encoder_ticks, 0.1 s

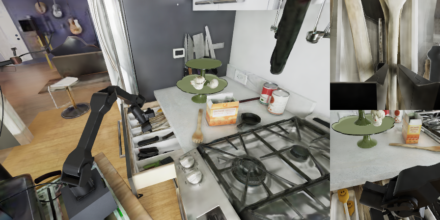R joints 33 148 104 -40 22 55, 442 214 -109, 29 -26 -92, -40 -91 13, 9. Camera 46 -485 544, 51 67 -54, 76 -65 -9
2429,3733,3235,1593,2301,2668,9

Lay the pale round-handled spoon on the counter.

2428,3733,3235,1593,2302,2668,0
